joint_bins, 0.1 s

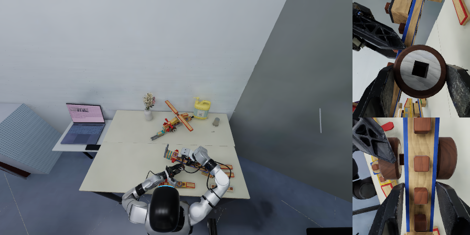R joints -108 -66 82 3 58 59 64, 293 -105 192, 0 42 -91, 95 -29 -14, 31. L joints -29 38 -42 -26 38 -4 -12, 266 -60 167, 47 -88 -3, -16 -5 -99, 52. Camera -57 -44 1066, 65 2 -76, 3 -100 -1

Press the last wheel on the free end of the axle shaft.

128 128 128 128 129 128 129 0 128 128 128 130 128 128 129 32
